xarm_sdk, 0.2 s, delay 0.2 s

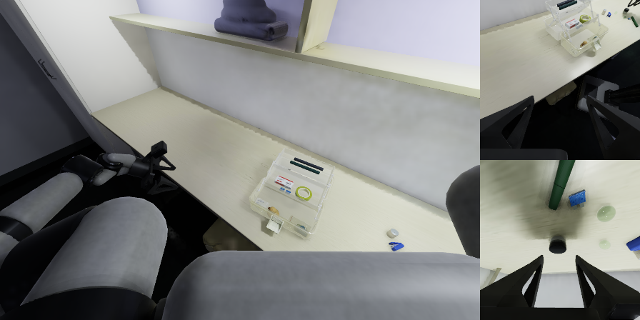R 167 -588 58, 25 -34 -91, 79 61 -1, 54. L 462 292 200, 22 -71 -67, -94 -33 4, 90. Base. Camera 62 58 683, 71 1 -71, 1 -100 0
right.set_servo_cartesian([167.0, -588.4, 57.8, -179.1, 25.0, 127.9])
right.set_gripper_position(514)
left.set_servo_cartesian([462.0, 291.7, 200.0, 176.7, -47.7, -68.3])
left.set_gripper_position(845)
base.move(0.0, 0.0, 0.0)

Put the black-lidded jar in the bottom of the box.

right.set_servo_cartesian([171.8, -592.2, 49.9, -179.2, 25.4, 127.9])
right.set_gripper_position(526)
left.set_servo_cartesian([462.0, 291.7, 199.9, 176.5, -47.7, -68.2])
